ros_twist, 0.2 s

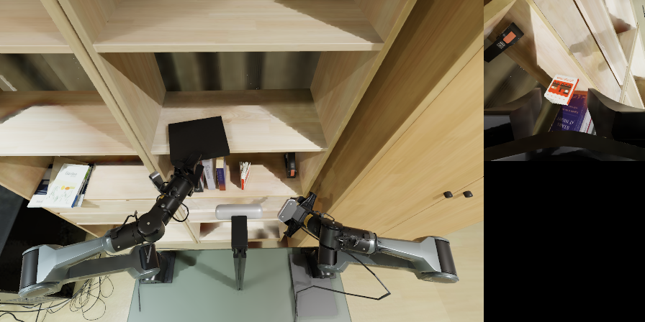R 156 -185 158, 65 29 -71, -71 58 -41, 55. L 227 117 351, 89 -45 -1, 0 2 -100, 62. Camera -155 0 917, 56 -2 -83, -3 -100 1

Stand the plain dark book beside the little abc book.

right_twist: {linear: {x: 0.000, y: 0.000, z: 0.000}, angular: {x: 0.00, y: 0.00, z: 0.00}}
right_gripper: {position: 0.056}
left_twist: {linear: {x: 0.066, y: -0.014, z: -0.005}, angular: {x: 0.04, y: -0.02, z: 0.01}}
left_gripper: {position: 0.062}
